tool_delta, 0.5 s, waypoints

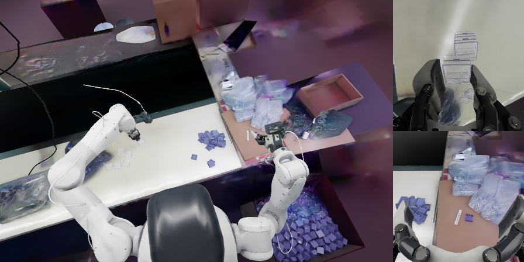R 291 879 401, -27 27 92, 96 0 28, 126. L -346 1050 419, 0 100 0, 65 0 -76, 38. Camera 1128, -2 92 40, 100 2 0

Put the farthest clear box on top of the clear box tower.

L506516500499499493495
